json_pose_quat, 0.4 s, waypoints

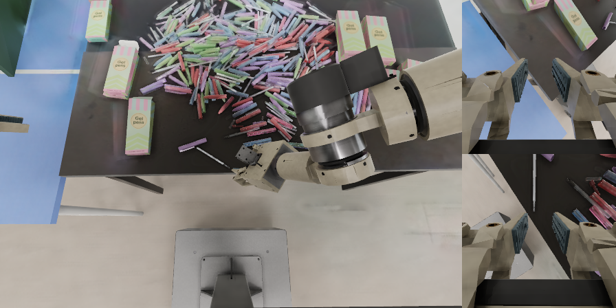R 429 -26 66, 23 32 -92, 85 -53 2, 30. L 515 489 127, 23 -50 -84, -58 -76 29, 30. Base. Head 0 74. Camera 305 0 592, 28 0 -96, -1 -100 0
{"right": {"position": [0.429, -0.026, 0.066], "rotation": [0.087, -0.856, -0.475, -0.183], "gripper": 0.030}, "left": {"position": [0.515, 0.489, 0.127], "rotation": [0.213, 0.918, -0.274, 0.191], "gripper": 0.030}, "base": [0.000, 0.000, 0.000], "head": [-0.002, 1.298]}

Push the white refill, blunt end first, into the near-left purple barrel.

{"right": {"position": [0.425, -0.010, 0.070], "rotation": [0.103, -0.857, -0.468, -0.188]}, "left": {"rotation": [0.212, 0.918, -0.274, 0.190], "gripper": 0.029}, "base": [0.000, 0.000, -0.001], "head": [0.000, 1.297]}
